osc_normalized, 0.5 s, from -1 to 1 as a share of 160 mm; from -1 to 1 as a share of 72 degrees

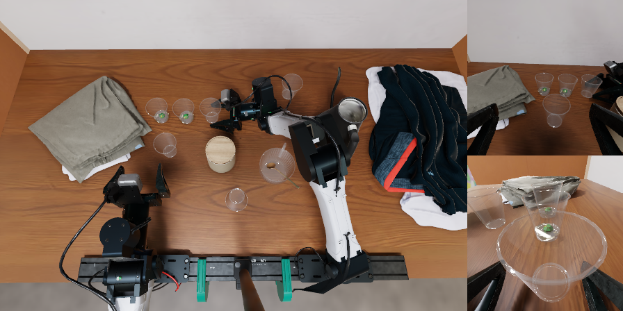R 469 92 30, 0 98 -22, 100 -1 -8, 78. L 240 261 172, 99 5 -11, 6 -100 1, 95. Camera 60 32 786, 33 -1 -94, 0 -100 0

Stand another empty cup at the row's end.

[-0.068, -0.512, 0.370, -0.116, 0.094, -0.234, -1.00, 0.000, 0.000, 0.000, 0.000, 0.000, 0.000, -0.99]
